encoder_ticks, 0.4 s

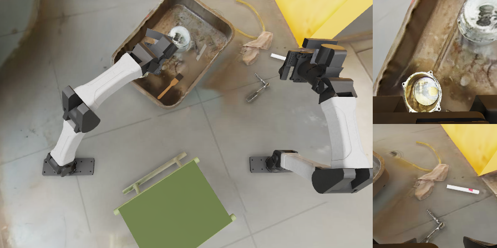R joints 0 71 71 -42 1 0, 331 -434 228, 74 -2 -68, -2 -100 0, 73. L joints -48 135 133 -65 -32 -26, 394 105 129, 62 11 -78, -17 -95 -27, 32. Camera -44 12 943, 24 -7 -97, -1 -100 7
2044,2861,2853,1571,2056,2053,73,1503,3584,3556,1312,1682,1754,32

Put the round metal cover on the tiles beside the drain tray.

2044,2861,2853,1571,2056,2053,73,1501,3599,3551,1301,1674,1746,32
